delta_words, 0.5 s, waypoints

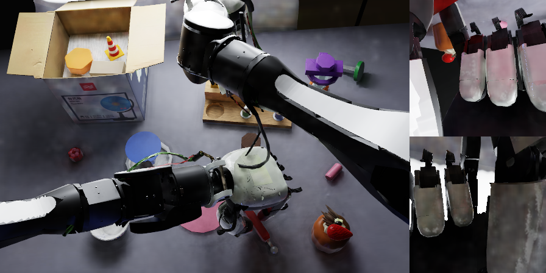R -37 590 470, -50 86 10, -19 0 -98, 22, tips 40 95 67, 43 47 72, 22 73 5, 37 71 -9, 48 71 -25. L 31 691 210, 35 70 -62, 86 2 51, 11, tips 45 -89 67, 44 -51 70, 22 -72 11, 34 -72 -3, 47 -70 -18. Camera 712, -7 88 47, 100 8 0

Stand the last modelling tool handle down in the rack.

R right 0 tipaway 0 open 6t500500500i500500500 L right 1 up 10 away 3 tipaway 1 tipright 1 close 10t500500500
